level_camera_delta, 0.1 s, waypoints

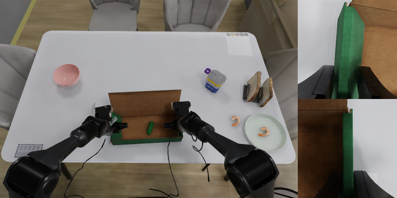R 142 856 348, -2 94 34, 100 0 6, 8. L -146 851 330, 14 93 34, 98 -18 9, 23. Camera 896, 1 87 49, 100 -1 0

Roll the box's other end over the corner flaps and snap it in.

R500500500501500501492 L496507500501504511493
